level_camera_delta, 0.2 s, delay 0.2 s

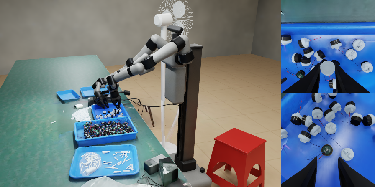R -262 799 1882, 52 73 -45, -66 1 -75, 31. L -166 763 1808, 17 97 15, 27 10 -96, 22. Camera 836, 0 34 94, 100 0 0

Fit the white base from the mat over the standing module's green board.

R500500500500500500501 L529491473486497533496
